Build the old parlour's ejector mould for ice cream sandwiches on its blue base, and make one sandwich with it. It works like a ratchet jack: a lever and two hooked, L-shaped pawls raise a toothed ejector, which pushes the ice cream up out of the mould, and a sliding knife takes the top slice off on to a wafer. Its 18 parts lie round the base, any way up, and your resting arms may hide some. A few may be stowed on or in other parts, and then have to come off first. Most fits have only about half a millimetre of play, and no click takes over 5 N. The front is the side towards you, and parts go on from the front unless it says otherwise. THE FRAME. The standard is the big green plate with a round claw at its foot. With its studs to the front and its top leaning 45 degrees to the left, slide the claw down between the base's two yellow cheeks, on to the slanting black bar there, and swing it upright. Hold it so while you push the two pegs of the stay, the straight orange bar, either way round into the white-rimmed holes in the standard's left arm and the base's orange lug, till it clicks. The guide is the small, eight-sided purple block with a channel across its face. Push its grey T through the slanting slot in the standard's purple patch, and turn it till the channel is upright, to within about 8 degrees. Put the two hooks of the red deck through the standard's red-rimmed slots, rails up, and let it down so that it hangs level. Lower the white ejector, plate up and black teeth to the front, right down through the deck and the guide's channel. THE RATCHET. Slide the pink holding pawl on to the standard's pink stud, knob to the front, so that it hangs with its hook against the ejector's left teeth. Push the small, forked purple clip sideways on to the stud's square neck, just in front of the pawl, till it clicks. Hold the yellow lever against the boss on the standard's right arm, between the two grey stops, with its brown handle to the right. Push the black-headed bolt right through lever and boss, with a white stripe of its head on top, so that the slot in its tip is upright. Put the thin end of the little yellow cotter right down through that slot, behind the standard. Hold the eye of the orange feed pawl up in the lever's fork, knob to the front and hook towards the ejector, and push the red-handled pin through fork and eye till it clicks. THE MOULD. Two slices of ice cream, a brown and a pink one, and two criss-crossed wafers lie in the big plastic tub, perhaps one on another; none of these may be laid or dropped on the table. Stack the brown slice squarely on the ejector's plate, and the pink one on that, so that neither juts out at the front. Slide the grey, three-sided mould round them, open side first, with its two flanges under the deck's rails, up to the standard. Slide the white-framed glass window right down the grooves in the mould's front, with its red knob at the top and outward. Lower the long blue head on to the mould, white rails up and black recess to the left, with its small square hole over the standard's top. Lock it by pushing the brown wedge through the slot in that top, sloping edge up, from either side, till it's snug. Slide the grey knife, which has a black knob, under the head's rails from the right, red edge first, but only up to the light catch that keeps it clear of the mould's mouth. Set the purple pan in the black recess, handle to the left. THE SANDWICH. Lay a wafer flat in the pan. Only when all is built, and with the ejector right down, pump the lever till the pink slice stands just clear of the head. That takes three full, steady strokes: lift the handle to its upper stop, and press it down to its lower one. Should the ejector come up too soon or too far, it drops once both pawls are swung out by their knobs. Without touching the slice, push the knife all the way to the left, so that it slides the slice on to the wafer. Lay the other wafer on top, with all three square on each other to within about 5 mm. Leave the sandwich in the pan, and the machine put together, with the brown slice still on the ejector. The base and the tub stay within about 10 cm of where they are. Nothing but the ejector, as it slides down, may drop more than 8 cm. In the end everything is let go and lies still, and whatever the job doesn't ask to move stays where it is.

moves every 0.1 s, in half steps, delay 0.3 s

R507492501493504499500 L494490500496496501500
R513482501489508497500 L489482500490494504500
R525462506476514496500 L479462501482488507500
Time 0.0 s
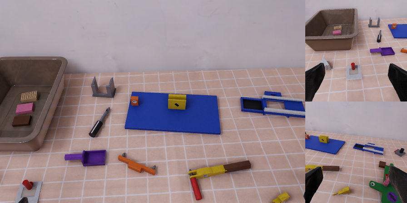C547 R573596297485527595598494517101 L432601295501539592600505496101

R535448510469522494500 L473446504473484507500
R542442517462524496500 L467440510469484505500
R545444520462526496500 L469440514469486503500
R545450526460524497500 L469444520472488500500
R547452527459524498500 L466446522472488500500
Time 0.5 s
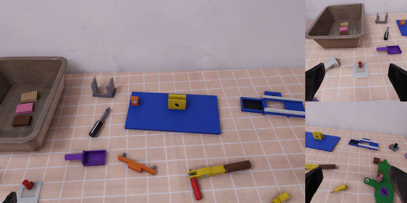C547 R576590298493540591599494510101 L428596295493549587599510503101

R551458531459522501500 L463450525473492498500
R554460531460522503500 L466450528475496494500
R556464537460520505500 L467452532477500491500
R556466540459520510500 L467454535480500489500
R578472547455522514500 L456456538482502487500
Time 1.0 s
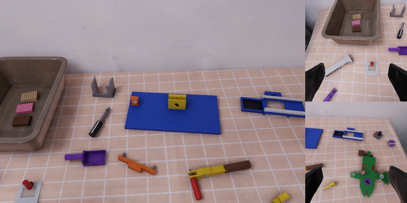C547 R586580303508564577600494494101 L420584299483566574599513511101

R593476551449522519500 L449456539482502487500
R566486536465514515500 L428454543485504484500
R532496516480506508500 L411452546486506480500
R507502501493502504500 L436468532492506486500
L473482518497506491500
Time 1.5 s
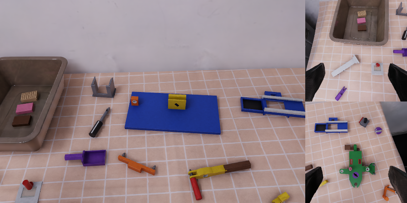C547 R600573313512585552598498480101 L410575305487577562599509510101

L499496507500504494500
R504498501 L506494506
L503496506
L503496506
L501496504
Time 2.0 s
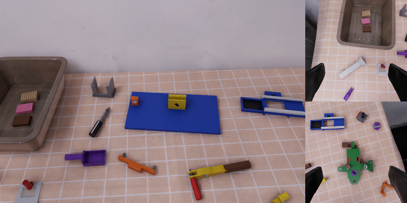C547 R603573314511588546598500478101 L400571310494582557600502507101

hold
hold
hold
hold
R479502507500494500500 L518504510497504500500
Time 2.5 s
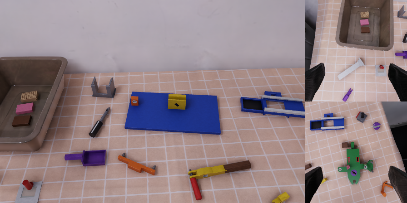C547 R603573314510588546598500478101 L400570311495581558600501507101

R460506514501488499500 L537508520497510500500
R416510524503474497500 L576516537494520500500
R385516529504466496500 L603522550493526501500
R364516519507458496500 L627526549494528503500
R357514512510458496500 L636528543497528503500
R356510496513456499500 L640526531500530503500
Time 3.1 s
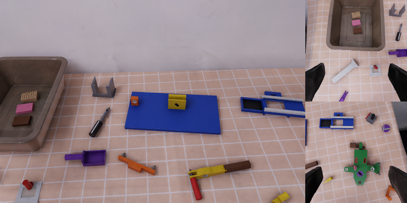C547 R593574317505588547599501489101 L409571315502582557600500497101

R356506485514456500500 L641522521501530501500
R357504469514454503500 L644518507504532501500
R359502460516454504500 L646516497506532500500
R408500470513470504500 L646512482507532499500
R458498486510488501500 L644510473509532497500
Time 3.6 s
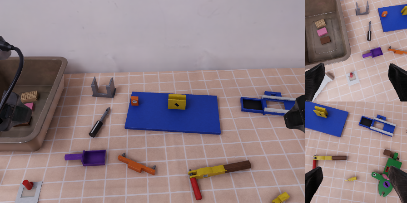C547 R562578317489586549597500523101 L439575322515584553596501472101

R494496497507498501500 L593506481507520499500
R503494500 L544504493504508499500
R503496500 L508504503
R503496500 L501502504
R503496500 L499502504
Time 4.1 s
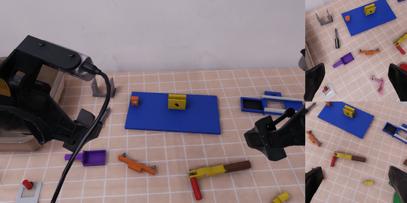C547 R547578313479584550592500538101 L467577318528582550588500452101

L499502504
hold
hold
hold
hold
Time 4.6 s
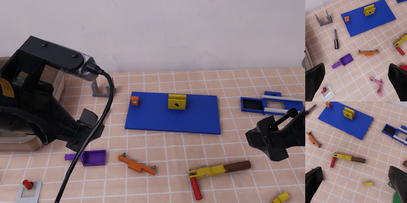C547 R547578313478583552592500538101 L467577318528581551588500452101

hold
hold
R511512517496506496460
R521522533492512494460
R548546565483524491460
R567562591476532490467
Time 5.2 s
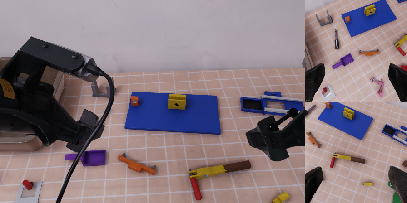C547 R548578313479583552592500538094 L467578318527581551588501452101

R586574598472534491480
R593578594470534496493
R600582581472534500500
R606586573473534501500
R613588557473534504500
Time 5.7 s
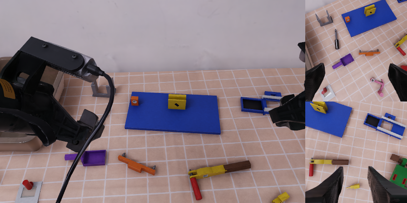C547 R561589327495590542598496520035 L467578318527581551588501452101

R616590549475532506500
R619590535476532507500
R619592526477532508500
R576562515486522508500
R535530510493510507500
